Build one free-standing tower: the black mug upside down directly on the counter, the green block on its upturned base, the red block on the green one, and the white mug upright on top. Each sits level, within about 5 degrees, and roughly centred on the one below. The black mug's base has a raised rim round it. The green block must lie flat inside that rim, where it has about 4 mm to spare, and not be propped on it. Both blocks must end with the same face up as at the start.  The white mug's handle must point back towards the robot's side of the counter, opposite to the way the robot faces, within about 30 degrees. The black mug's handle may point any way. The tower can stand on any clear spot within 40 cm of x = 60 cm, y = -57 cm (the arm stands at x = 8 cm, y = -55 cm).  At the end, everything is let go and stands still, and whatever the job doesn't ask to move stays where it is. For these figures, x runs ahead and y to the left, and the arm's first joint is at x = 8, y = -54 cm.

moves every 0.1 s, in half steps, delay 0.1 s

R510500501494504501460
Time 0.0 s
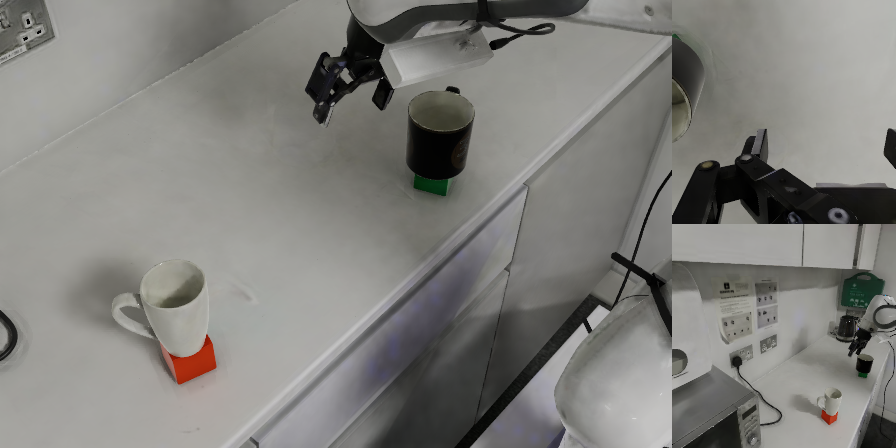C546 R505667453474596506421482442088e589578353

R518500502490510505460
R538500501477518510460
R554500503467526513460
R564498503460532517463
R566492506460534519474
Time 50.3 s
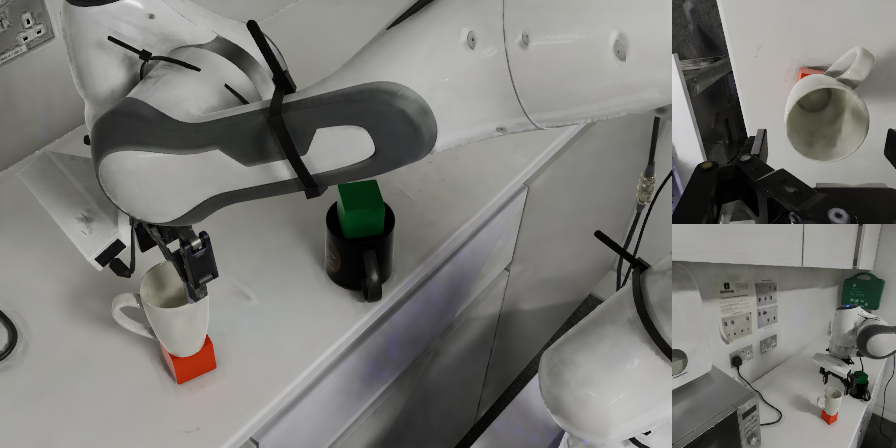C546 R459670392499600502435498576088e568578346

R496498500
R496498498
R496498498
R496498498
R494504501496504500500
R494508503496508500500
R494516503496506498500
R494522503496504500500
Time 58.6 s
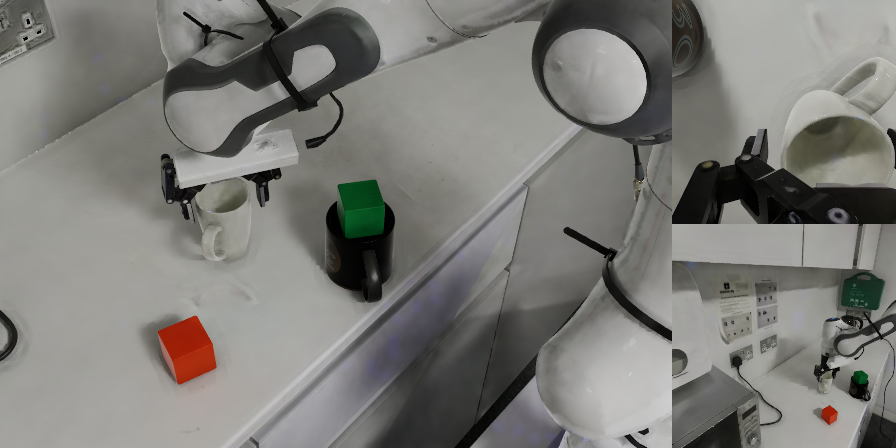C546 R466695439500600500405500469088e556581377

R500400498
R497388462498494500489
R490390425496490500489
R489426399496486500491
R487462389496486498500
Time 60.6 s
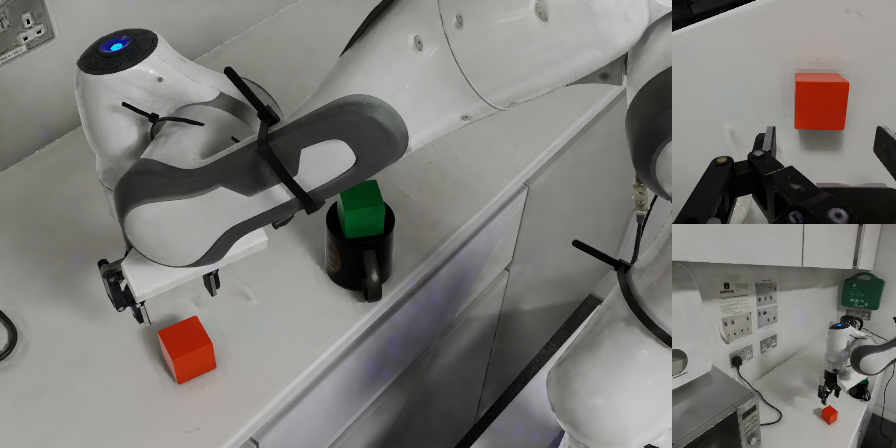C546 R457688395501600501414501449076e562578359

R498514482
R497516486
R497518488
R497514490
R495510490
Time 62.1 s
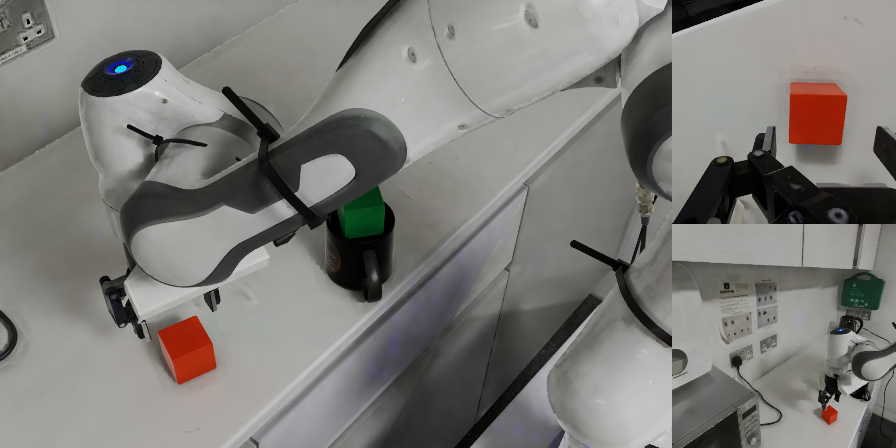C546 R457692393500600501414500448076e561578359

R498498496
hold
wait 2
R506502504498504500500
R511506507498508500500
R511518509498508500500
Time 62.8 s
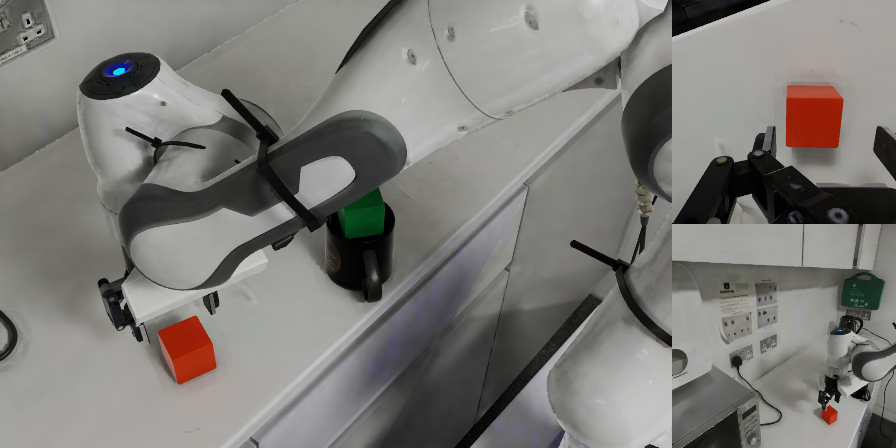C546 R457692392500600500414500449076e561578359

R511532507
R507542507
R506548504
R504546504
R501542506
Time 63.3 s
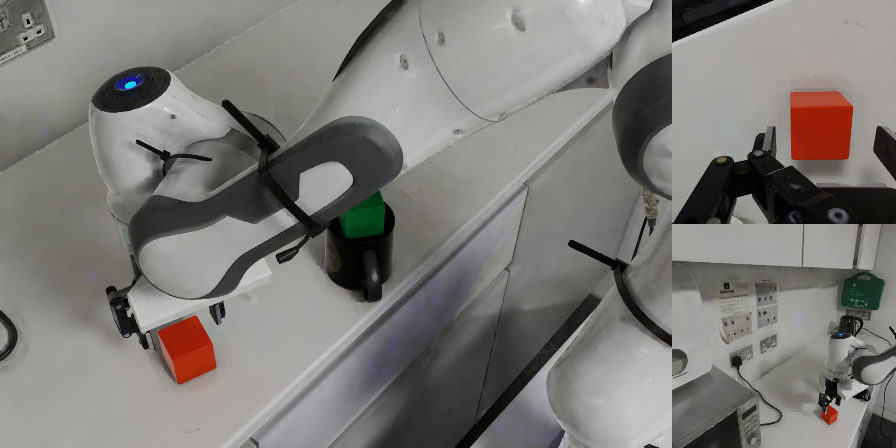C546 R458697392500600499412499452076e560578361

R499538506
R499536508
R499532508
R499528506
R501520506504498498460
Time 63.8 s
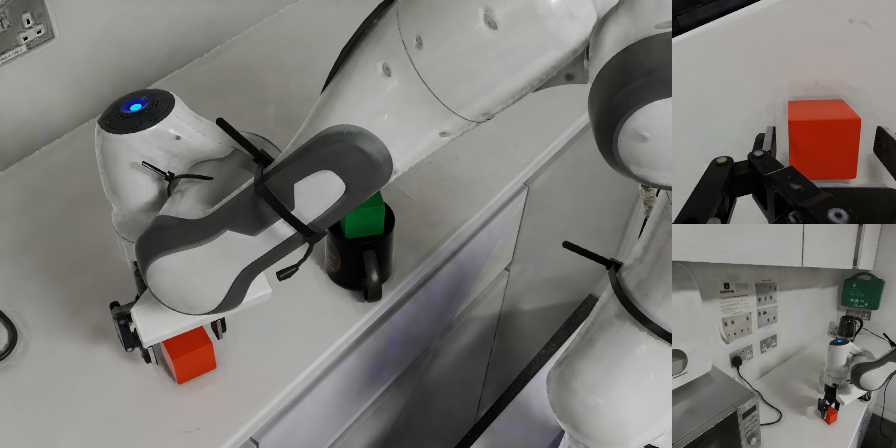C546 R457704392499600498412498453076e557579364

R501512506504498498460
R503508508504496498460
R503504508504496498460
R503504508504498498460
R503504508504498498460
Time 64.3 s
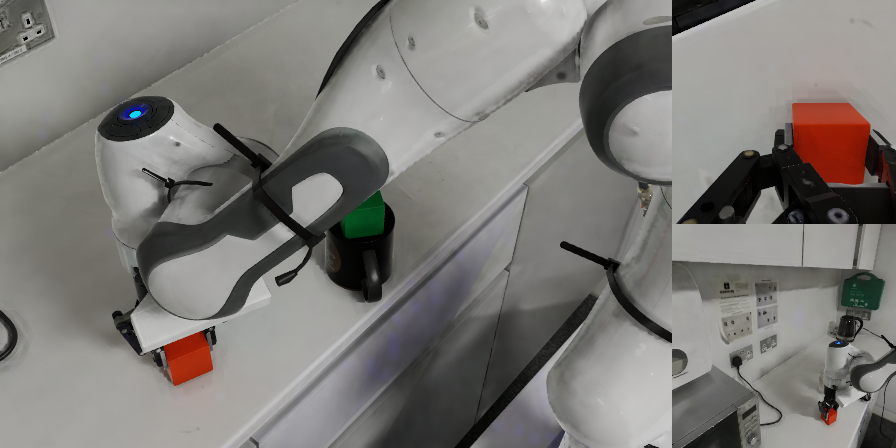C546 R457705392500600497412499453051e556579365

R503504508504498498460
R503504508504498498460
R503504508
R503504508
R503504508
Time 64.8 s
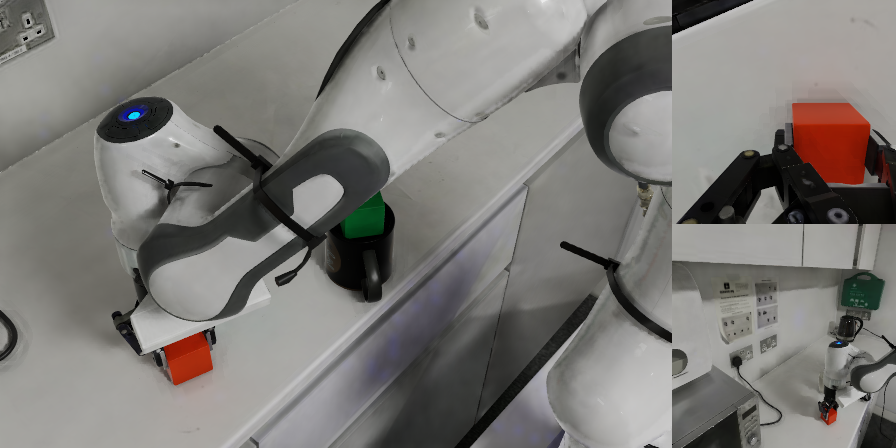C546 R457705392500600498412499452050e556579365

R503504508
R507492509
R509478509
R517440513500502500490
R525402518500504500490
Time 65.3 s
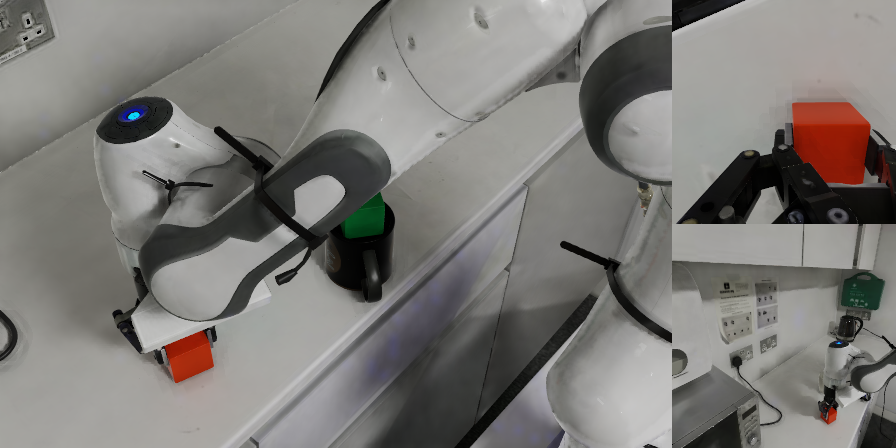C546 R457705393500600499412500453050e557579365

R533360519500506500490
R537332517498506500490
R547324518498506502490
R555326519498506502490
R572346528496508504490
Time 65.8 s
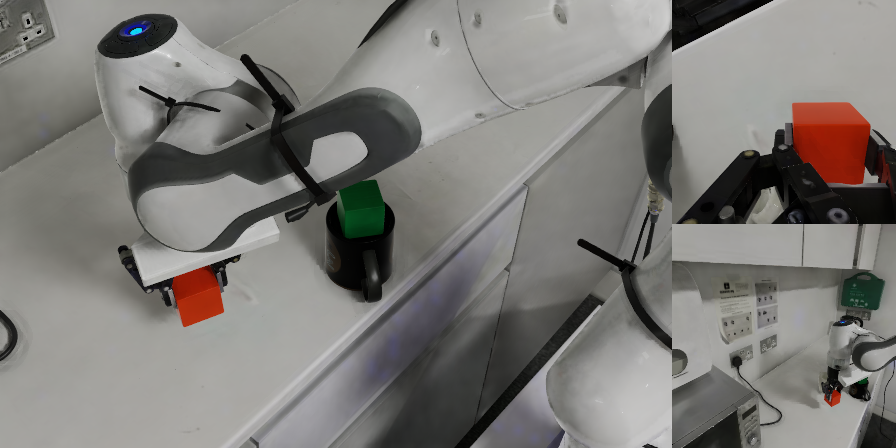C546 R462684400502600502409502459050e565578355

R585362537494510503490
R589398540494508503490
R585426537492508503490
R580446531492506505490
R557466513492502505490
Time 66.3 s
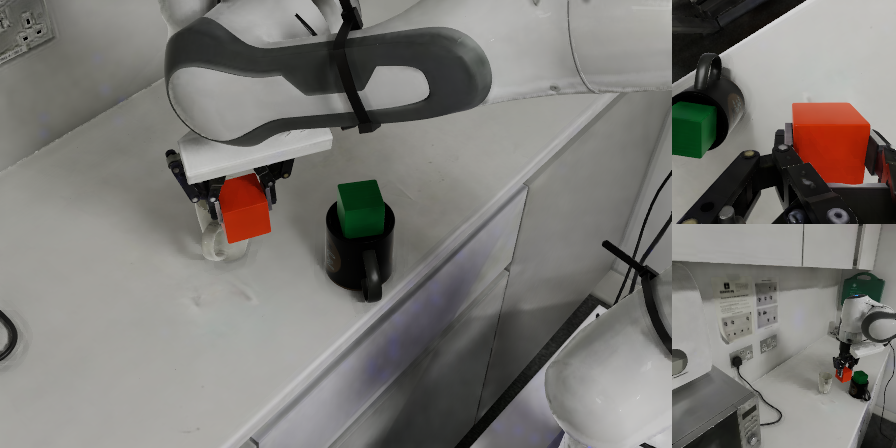C546 R477664411502600503405503468050e576578345

R559478513492502505490
R565486516492504505490
R576488525494506505490
R563488515494502505490
R565488518496502504490
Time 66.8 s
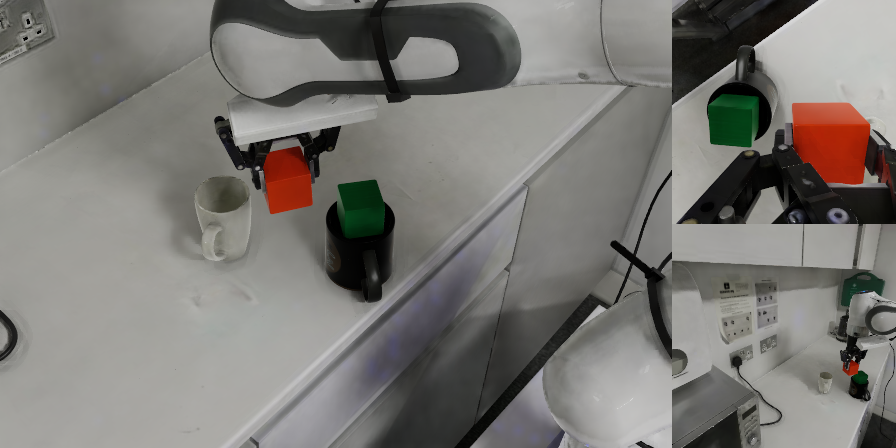C546 R489662420502600502403502474050e579579343

R569490520496502504490
R574490526496504504490
R564490522
R557498517498500504490
R547506510
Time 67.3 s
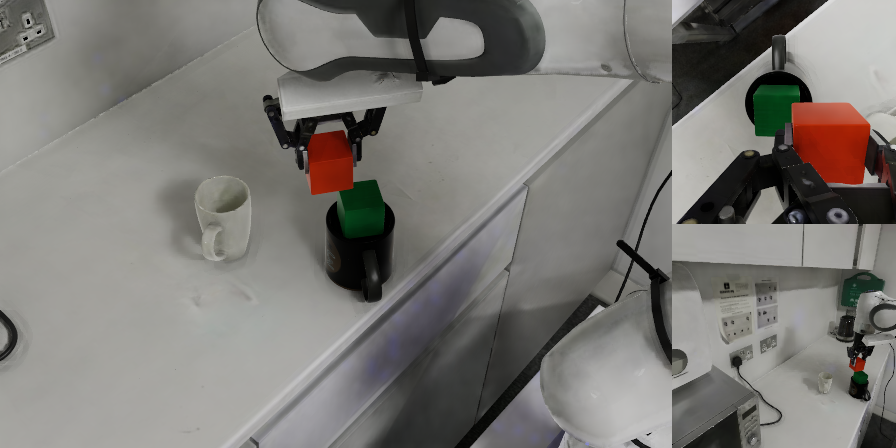C546 R500663427501600500402501480050e581579341

R542510508498498502490
R533510509
R527506508
R520502506501496506490
R512502501501496506490
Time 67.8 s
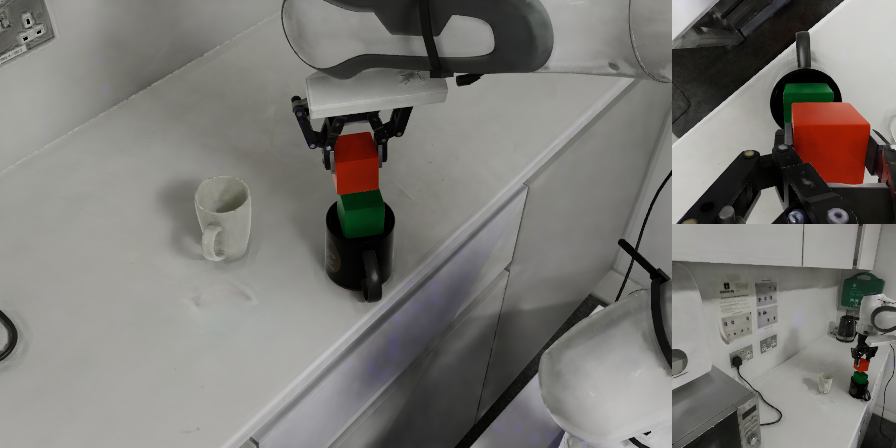C546 R507666430502600499401502483050e582580340

R506504499501494506490
R503506494501492506490
R501508494502492504490
R501506494502492504490
R499500494502494504490
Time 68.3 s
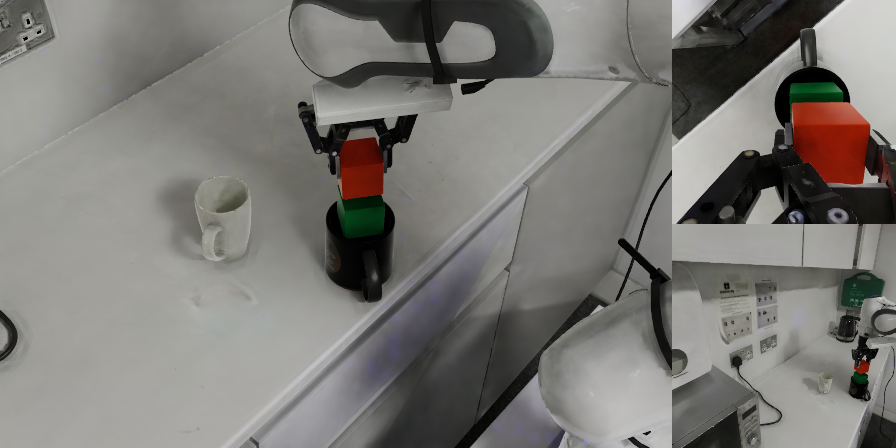C546 R508669431502600499401502484050e582580340

R499496494502492504490
R497492494501492506490
R497492494501492506490
R497490494502494504490
R497490494502494504490
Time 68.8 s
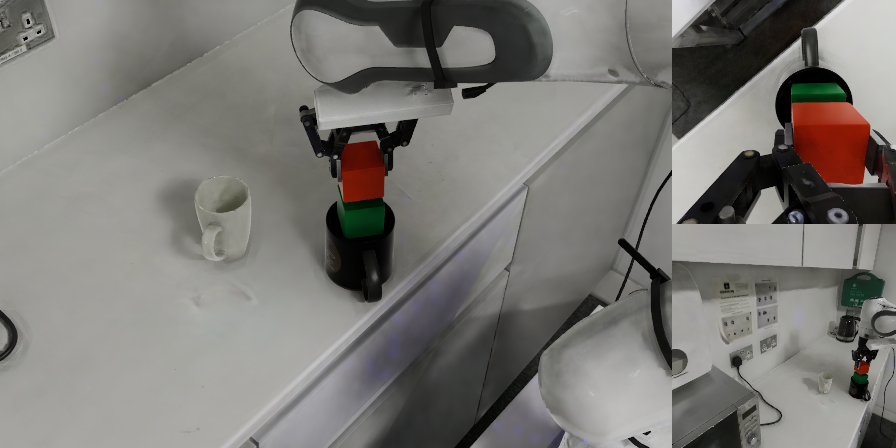C546 R509670431502600499401502484050e582580340

R497490494502494504490
R497490494502494504490
R497490494502494504490
R497490494502494504490
R497490492500494504490
R497492492500494504490
R497496492
R497498492
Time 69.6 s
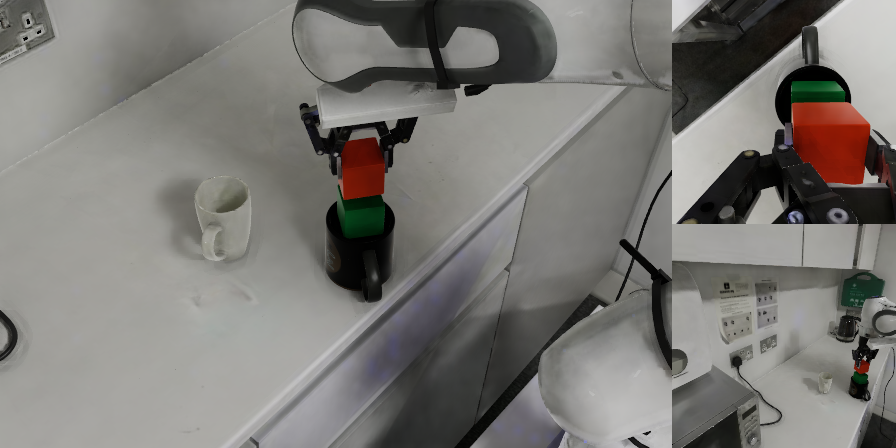C546 R509669431501600500402501482050e582580339

R497500492
R497500492
R497500492
R495500494
R495500494
R495500494
R495500494
R495500494
R495500494
R497498494
R496498496
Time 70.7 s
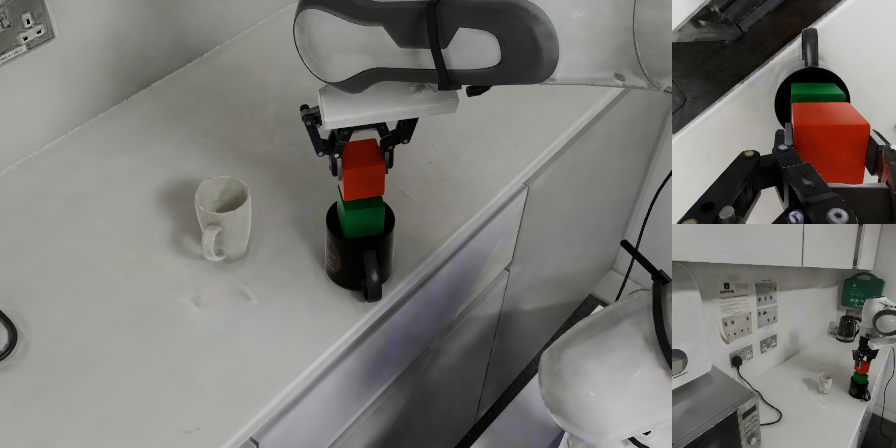C546 R509669431501600500402501481050e582580339

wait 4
R500506498
R502510498
R504516498
R504518498
R502516500
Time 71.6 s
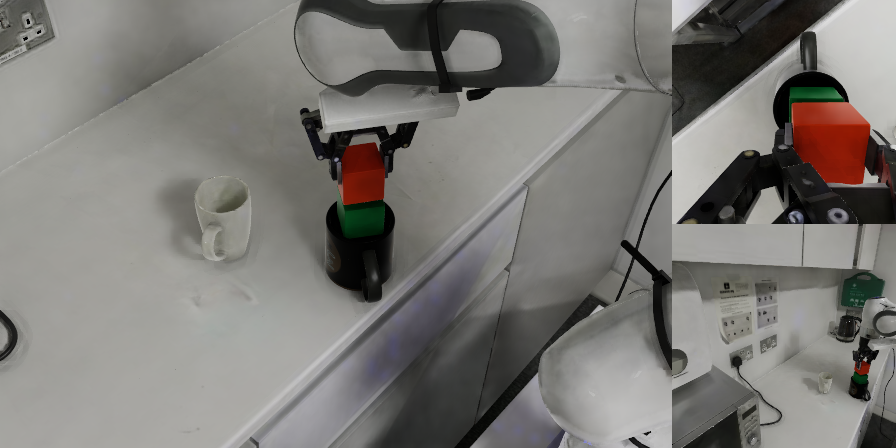C546 R509670430501600499402500481050e583580339

R500516502
R498516502
R498514502
R498516502
R498520502
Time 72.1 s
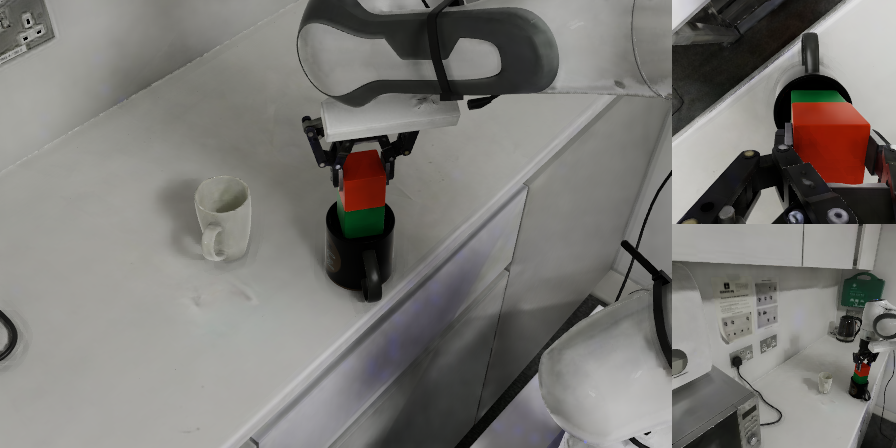C546 R509672430500600499402500481050e583580339

R500500500
hold
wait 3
R500500500500500500515
R500500500500500500515
R500500500500500500515
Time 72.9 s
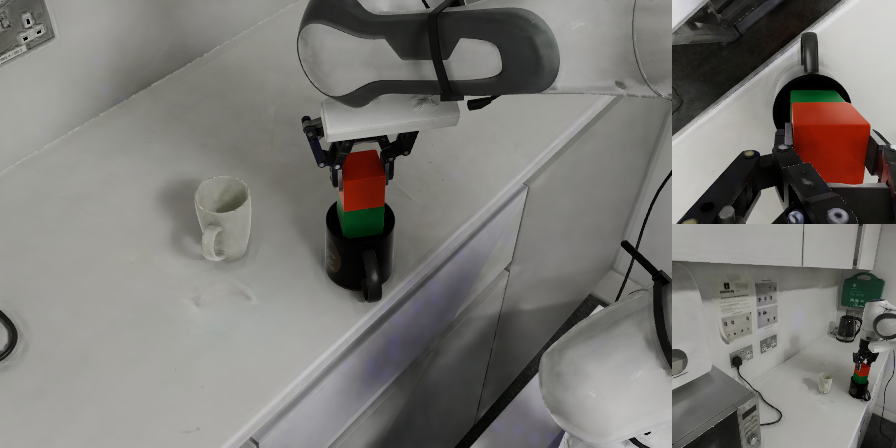C546 R509672430500600499402500480054e583580339

R500500500500500500508
hold
hold
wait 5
R500488500500500500523
R500476500500500500523
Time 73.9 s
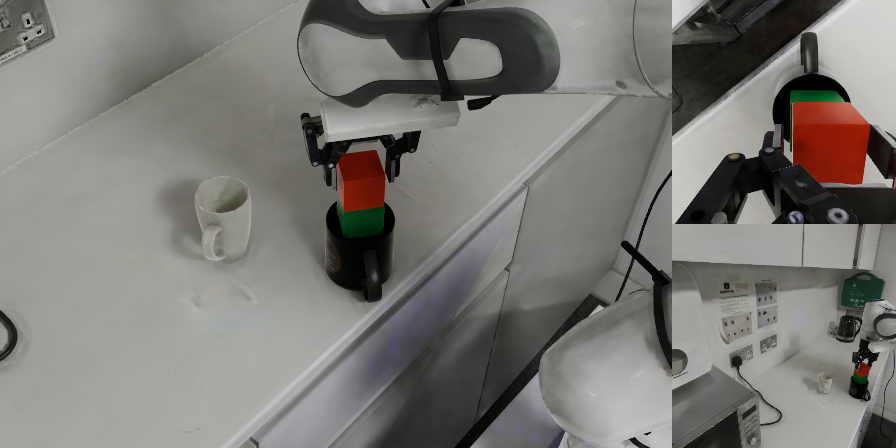C546 R509672430500600499402500480067e583580339

R500442500500500500520
R498410500500500500510
R469418505500498498500
R441440513498496498500
R431470514498496496500
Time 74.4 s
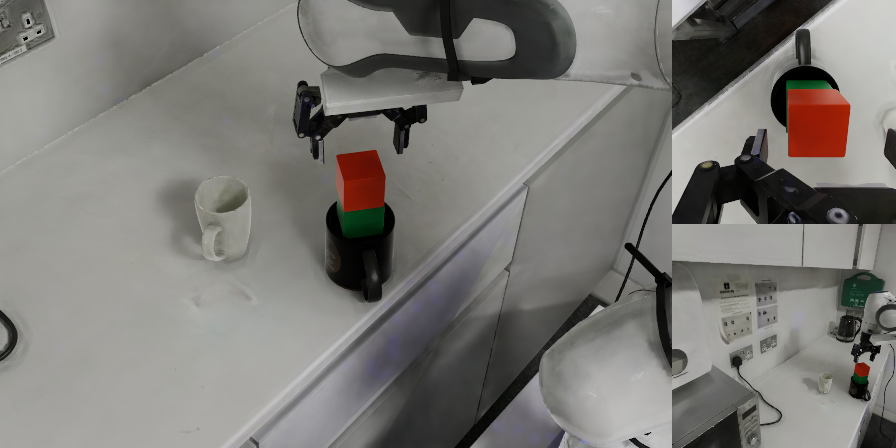C546 R507662430498600501402498480088e584581338

R418504519495496494500
R410526522495498494500
R401536528495498494500
R395540533496498496500
R393540535
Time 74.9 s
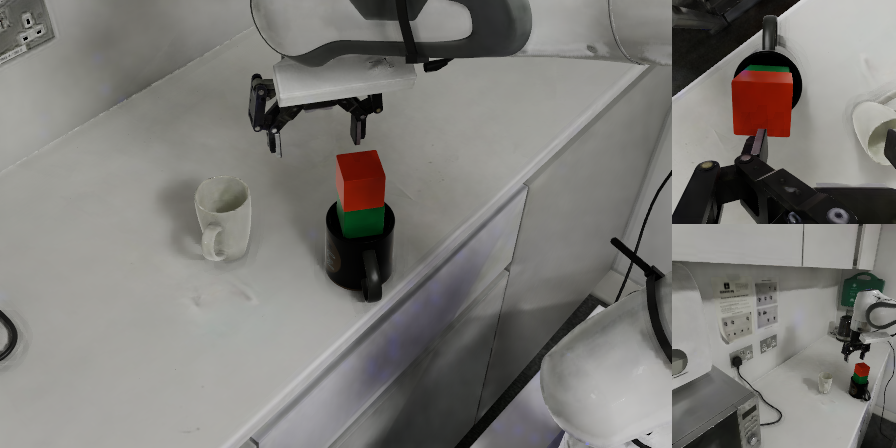C546 R494662431498600501403498475088e578578346

R394540537498498496500
R396540537501498494500
R396542537501498494500
R403542536501498494500
R423534532
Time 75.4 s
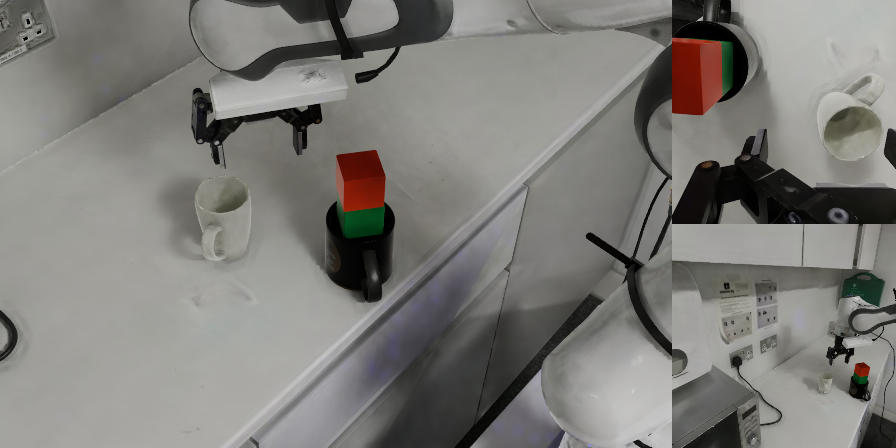C546 R477669435498600499404498472088e569577359

R439538529
R454538526
R462540523
R466538519
R470532518
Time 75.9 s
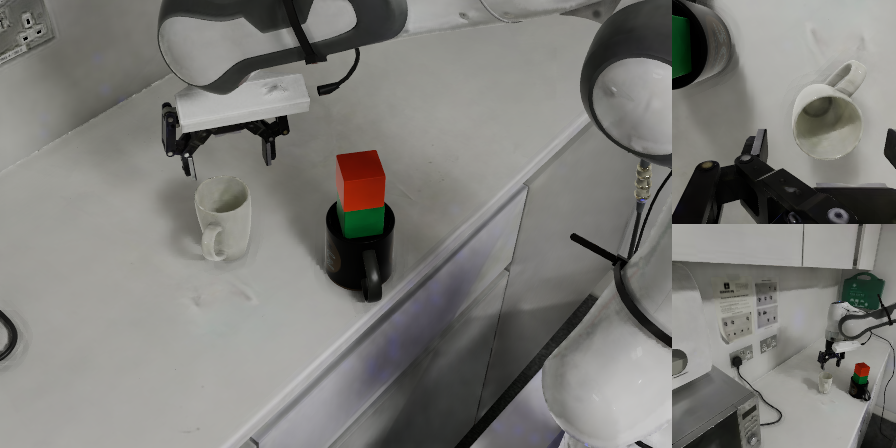C546 R469676437498600498404498470088e562578368

R474526518
R479524516
R483522515
R485524513
R487524513
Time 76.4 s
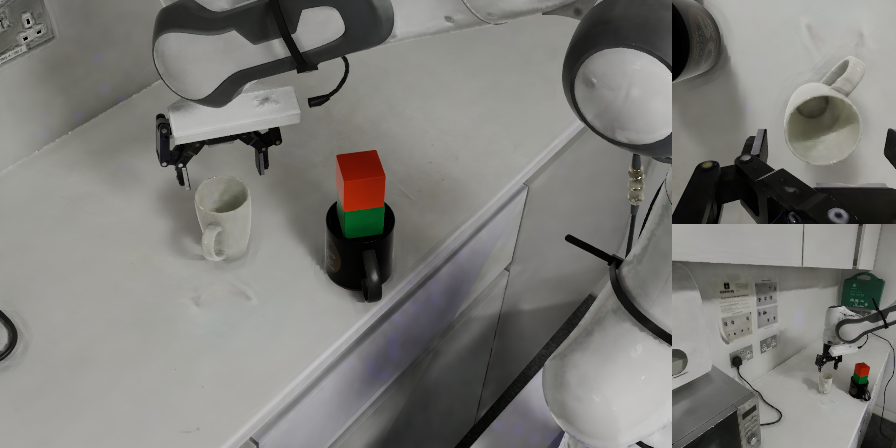C546 R467680438499600498404498470088e560579371

R489520513
R491516511
R491512511
R493510509
R493508509
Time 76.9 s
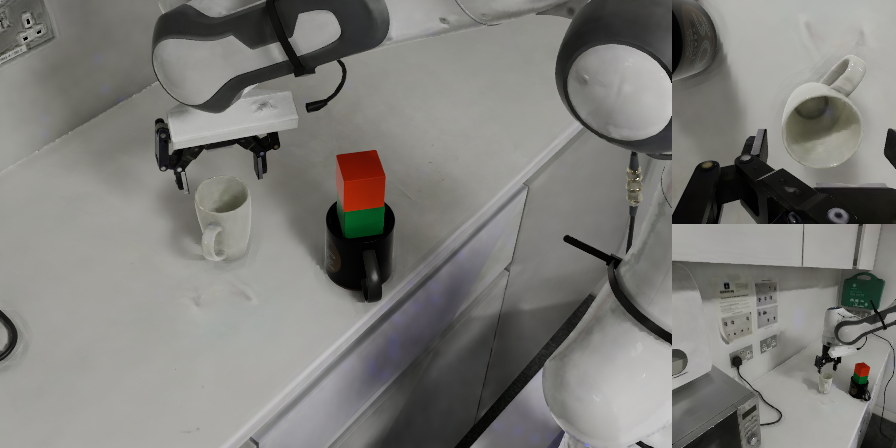C546 R466682438499600498404498470088e559579372

R493508509
R493508509
R493508509
R493508509
R493508509
R493506507
R495502508
R496498506
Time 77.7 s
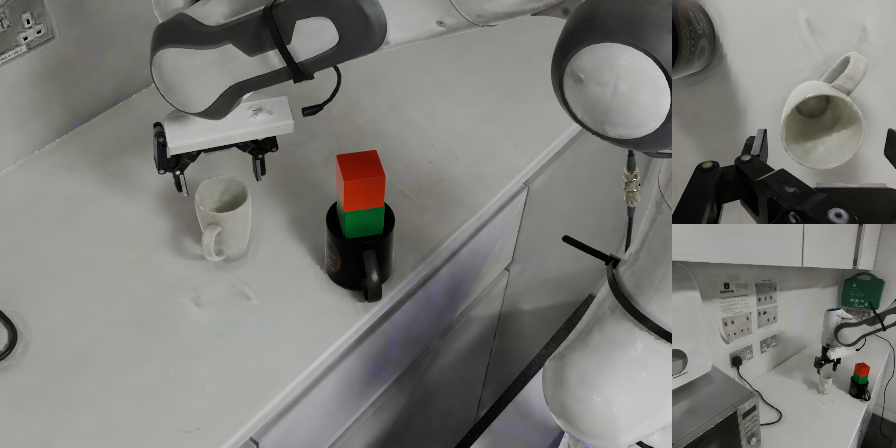C546 R466683439500600499404500472088e559579373

R497498506
R497498506
R500498504
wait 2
R502506504500498500500
R502512504
R502518504
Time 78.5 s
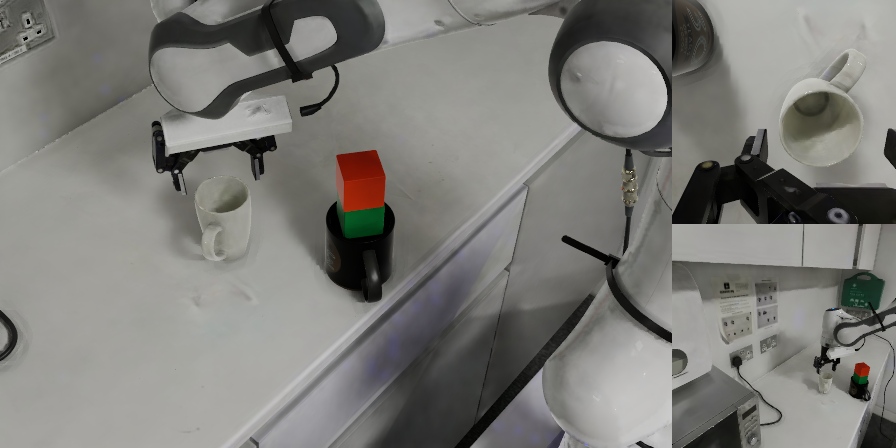C546 R465683439500600500404500472088e558580373

R504522502
R504526502
R506528501
R506530499
R506532499
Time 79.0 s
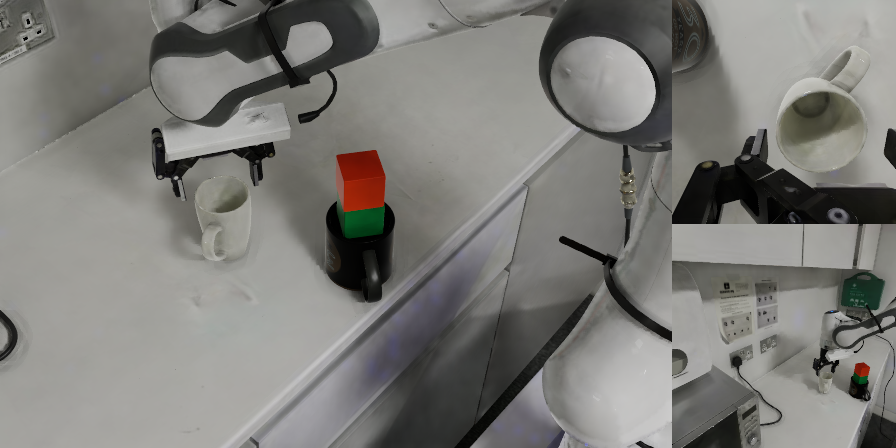C546 R464687440500600499404500471088e557580375

R506534499
R506534497
R506532497
R506528497
R506520497502500500460
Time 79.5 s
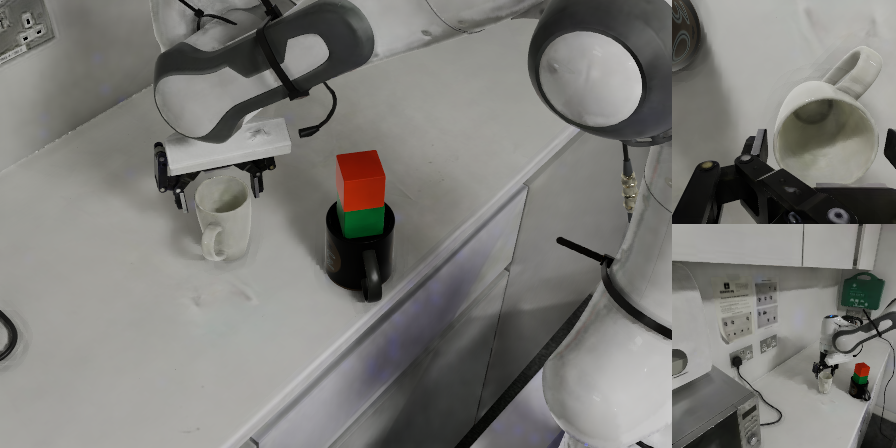C546 R464692440500600499404500471088e556581377

R508512497502500500460
R508506497502500500460
R508504495500500500460
R508502495500500500460
R508502495500500500460
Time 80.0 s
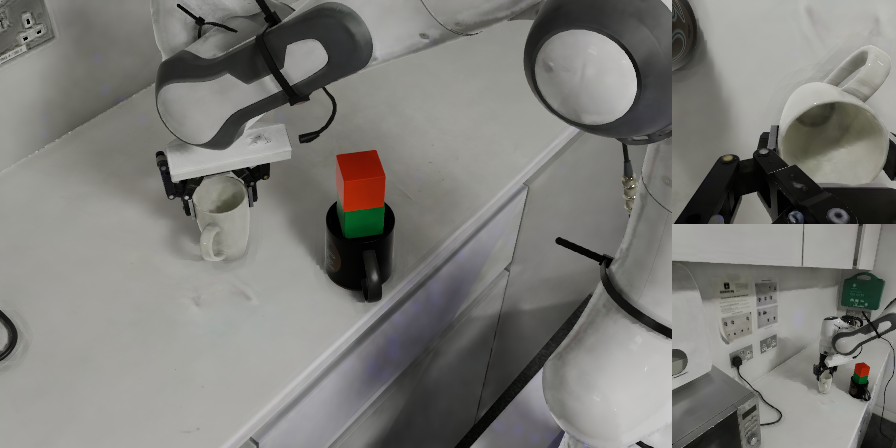C546 R464694440500600499404500471071e555581378

R508502495500500500460
R508502495
R508502495
R508502495
R508502495
R510492495500498500490
R515482493500494500490
R523450492500486498490
R531418491500478500490
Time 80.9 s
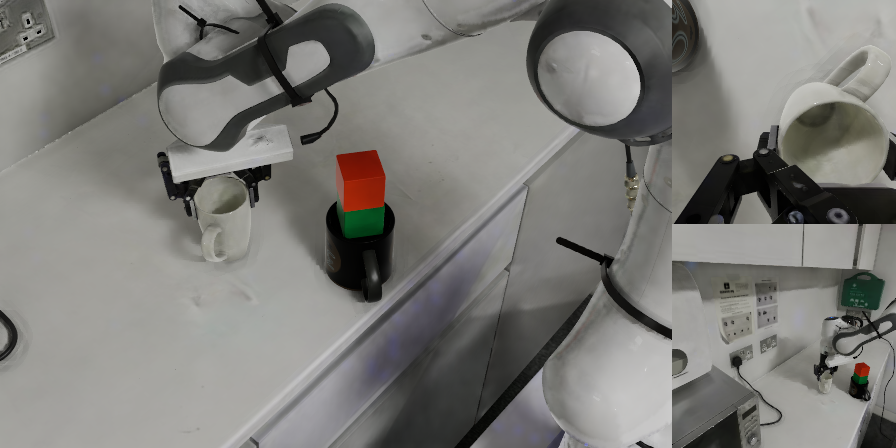C546 R465694440500600500405500470071e556581376

R541380489500470500490
R549352488498464500490
R553336489498462502490
R551330486496460502490
R551334486496458504490
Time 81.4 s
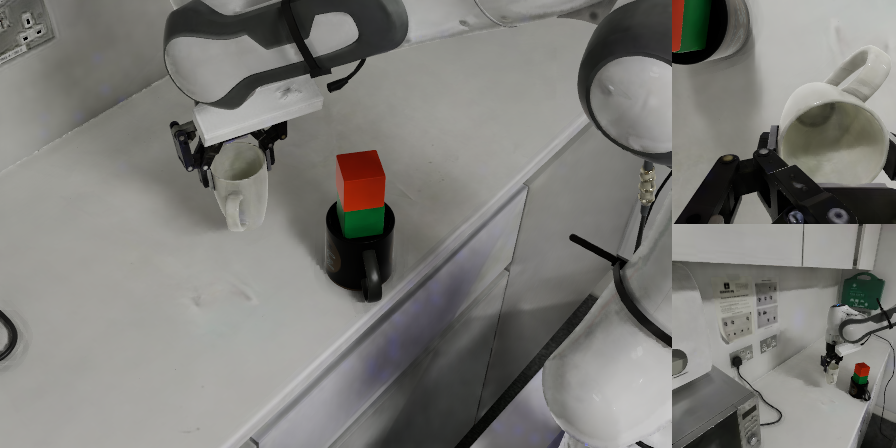C546 R472676438502600501412502453071e563578367

R552338484496456504490
R554348483496452504490
R558354481494450503490
R562370477494448503490
R564384475494446503490
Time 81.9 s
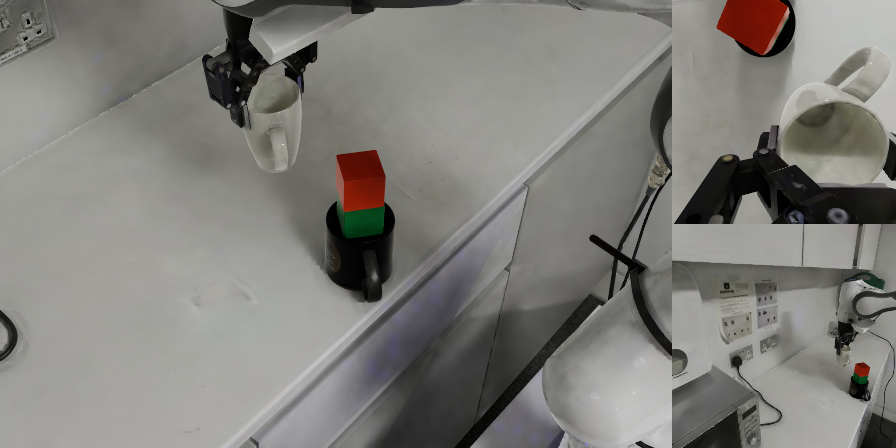C546 R484650437502600502427503431071e572577355

R568412474494444503490
R571436470494444503490
R575462470494444503490
R573482468494448503490
R561492471496458504490
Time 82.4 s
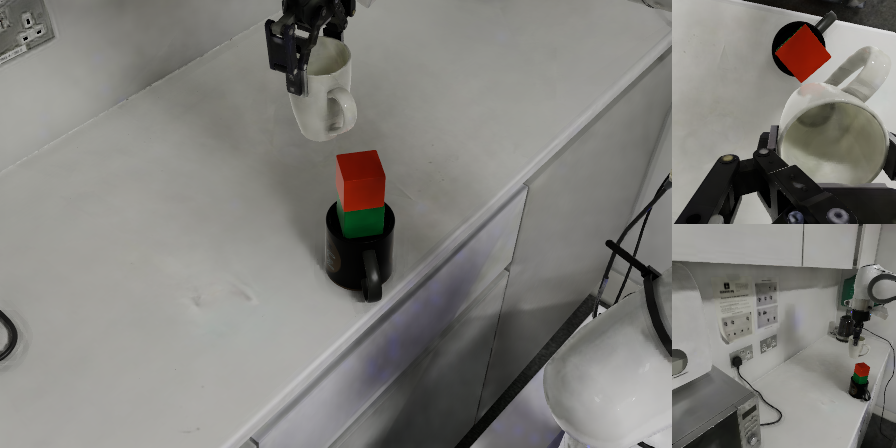C546 R497638434502600501452502412071e580578348

R548502474496466504490
R538508477498472504490
R530510482498476504490
R521508488500478504490
R515504493502482504490
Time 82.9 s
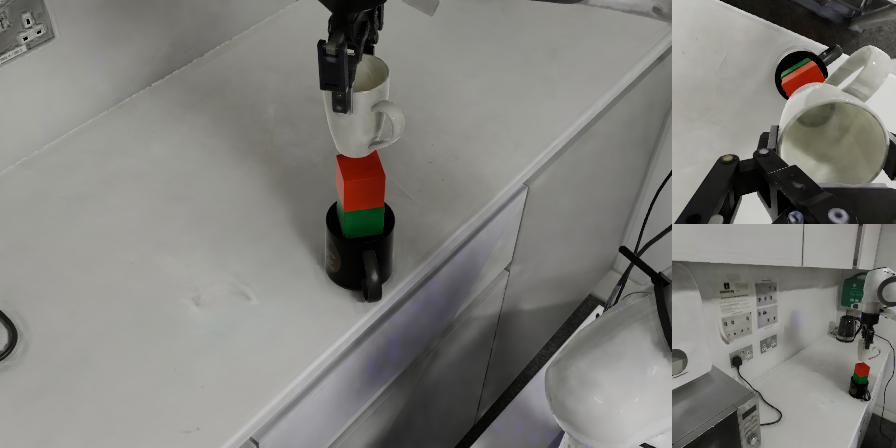C546 R507642431502600499467500405071e586579343

R508498497502486504490
R502496498502488504490
R500498502504490504490
R498500504504492504490
R496502504504492504490
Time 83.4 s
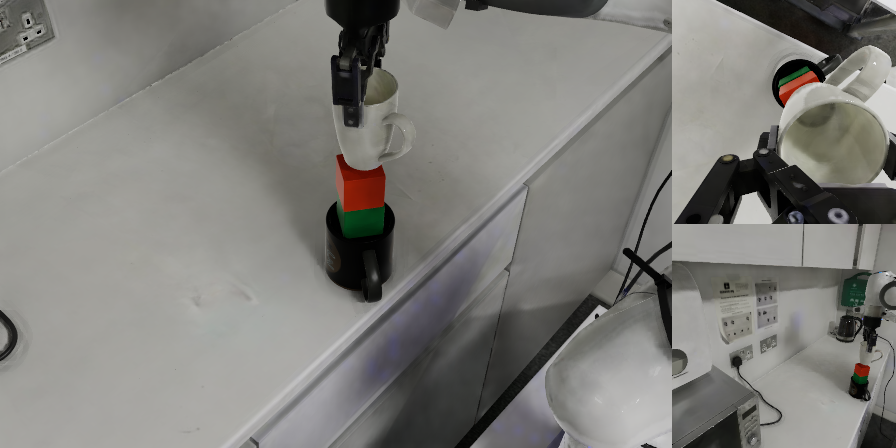C546 R509645429502600498472499404071e588580341

R496496504504494504490
R496490504504494504490
R498484504504494504490
R496480504504494504490
R496480504502494504490
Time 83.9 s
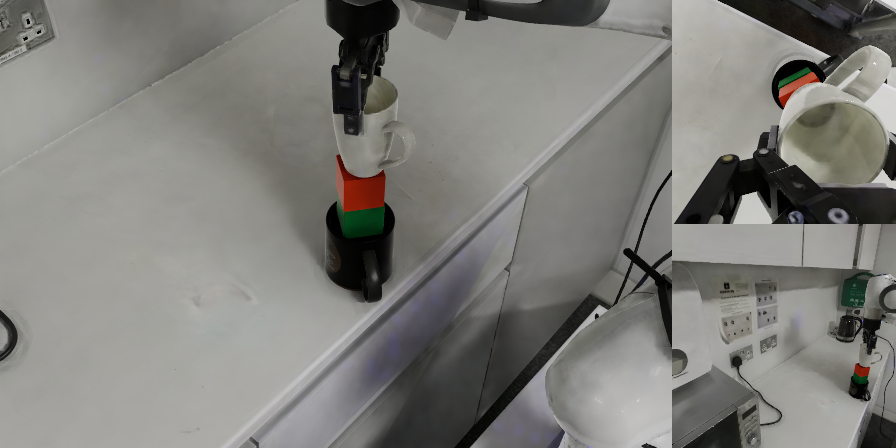C546 R509647429502600499472499404071e588580341

R496480506502494504490
R496482506502494504490
R496482504502494504490
R496482504502494504490
R496482504502494504490
R496480504502494504490
R496480504502494504490
R496482504502494504490
R496484504502494504490
R494484503502494502490
R494486503
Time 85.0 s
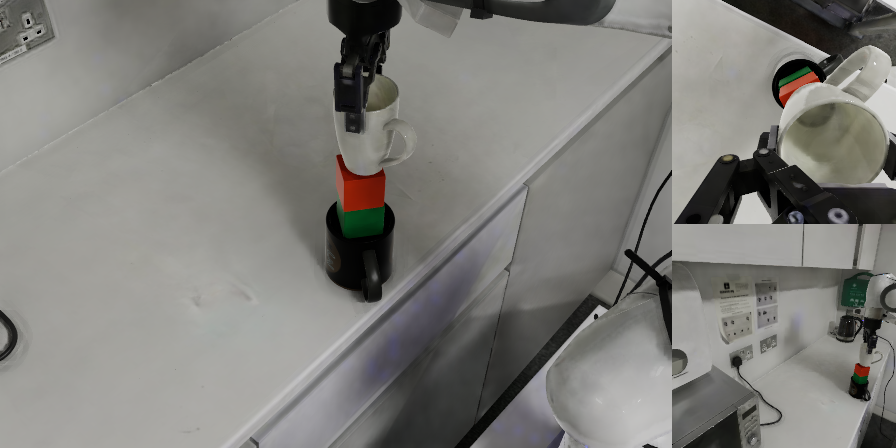C546 R509646429501600499473499404071e589580341

R494486503
R496486506
R496486506
R496486506
R496486506
R496486506
R496486506
R498488504
R498490504
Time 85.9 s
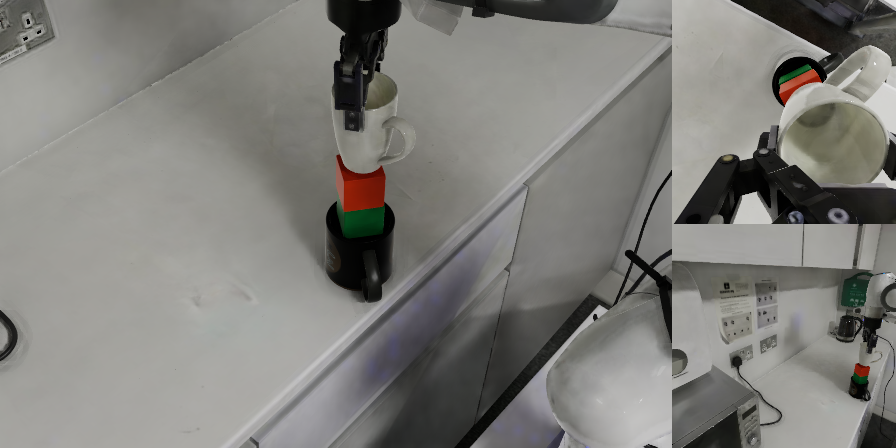C546 R508645430501600499474500403071e589580341

R500496502
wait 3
R500502504
R497504506
R495510510
R495514512
R493516511
R495520510
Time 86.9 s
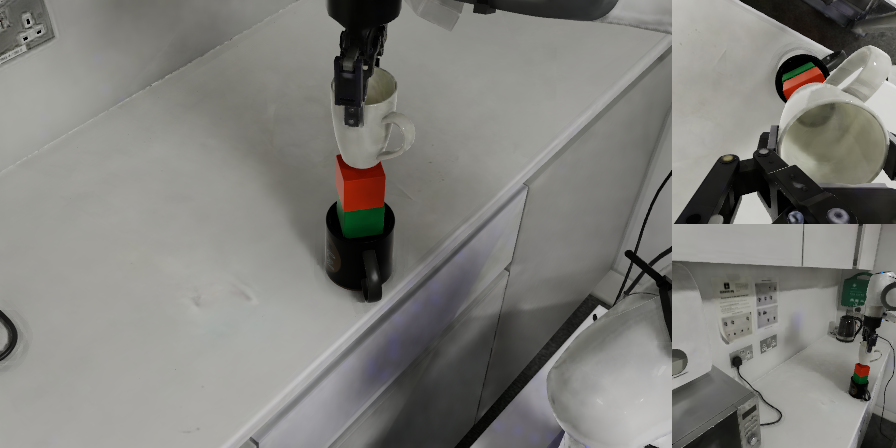C546 R508645430500600500475500403071e589580341

R495524508
R497522506
R498526504
R498528504
R498526504
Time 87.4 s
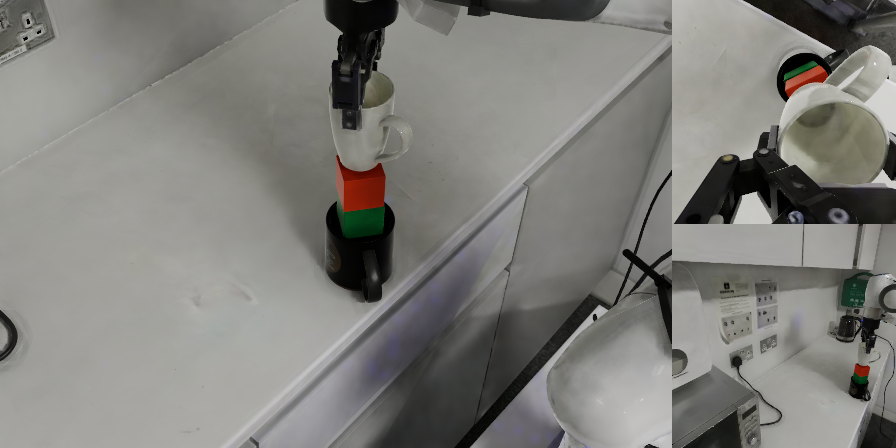C546 R508647431500600500475500403071e588580342

R500526502
R500528502
R500526502
R500500500
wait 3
R500500500500500500517
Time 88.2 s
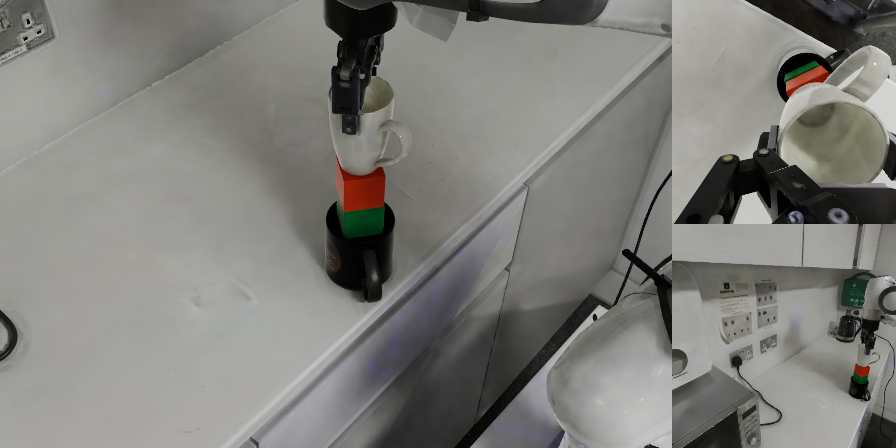C546 R508649432500600500475500403071e588580342

R500500500500500500517
R500500500500500500517
R500502500500500500510
R502504498
R502506498
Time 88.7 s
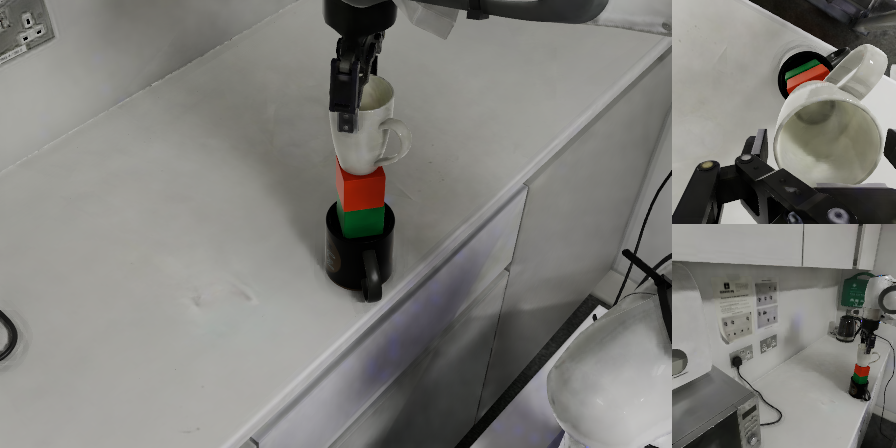C546 R507648432500600500475500403088e588580342

R502506498
R502506498
R502506498
R502506498
R502506498
R502506498
R502492498
R502480498
R502448498
R502416496
R502394496
R500384496
R500402498
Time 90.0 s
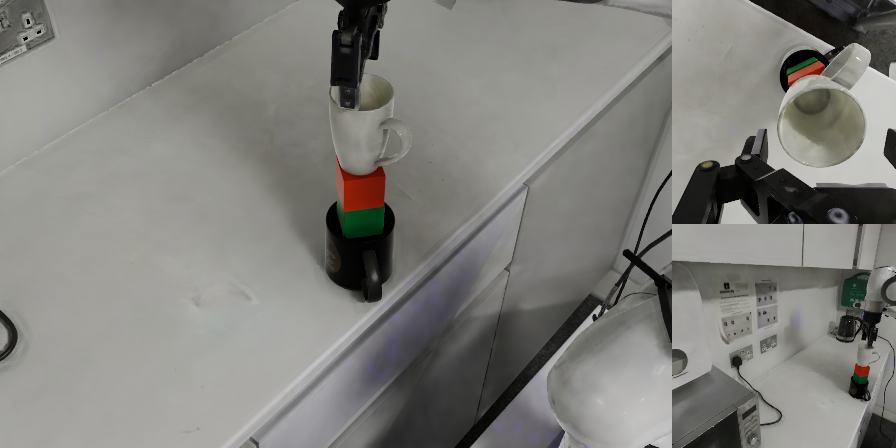C546 R508638432499600501475501403088e588580342

R498424500
R498456500
R496480502494500496500
R494494501494500496500
R494498503494500496500
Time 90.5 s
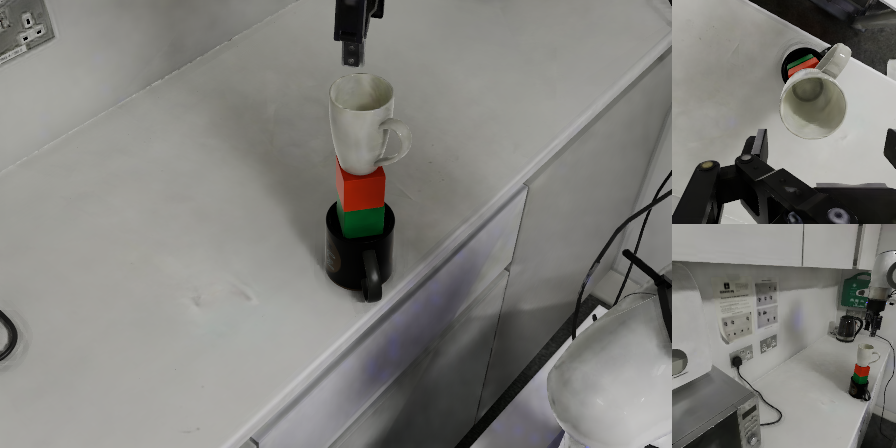C546 R508626431499600502475501403088e588580342

R494498501
R496496502
R496494500
R496494500
R496494500
R496494500
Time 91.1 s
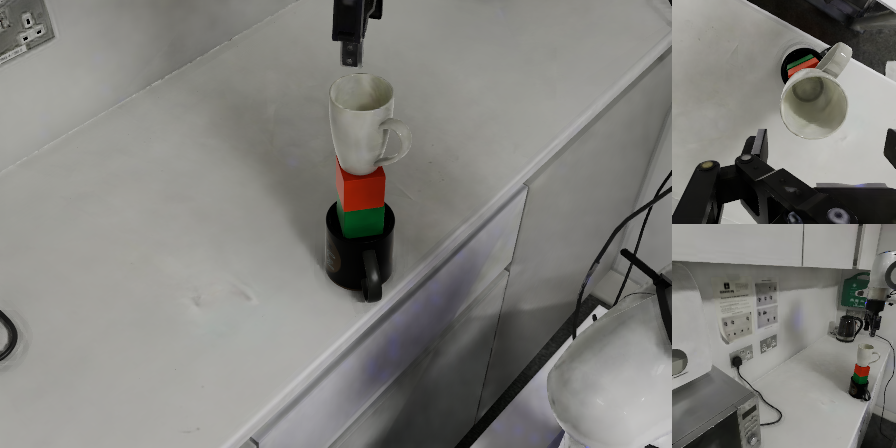C546 R508627431499600501475501403088e588579343

R496496502
R496498502
hold
hold
hold
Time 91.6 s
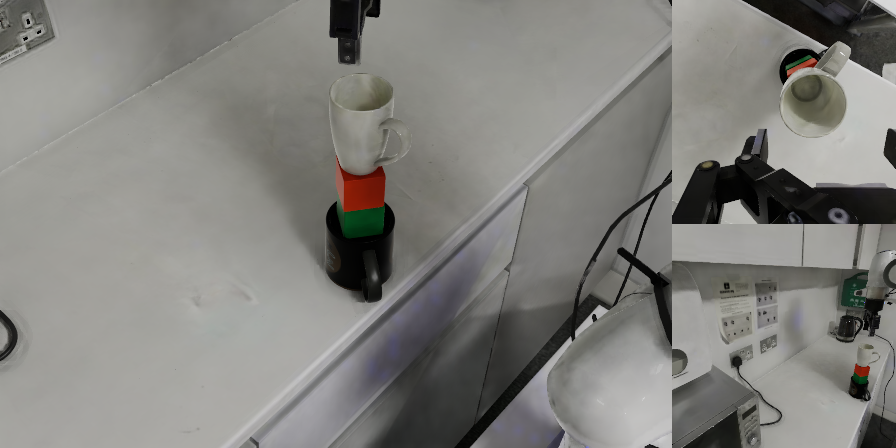C546 R507626432500600499475500403088e587579345

hold
hold
hold
hold
hold
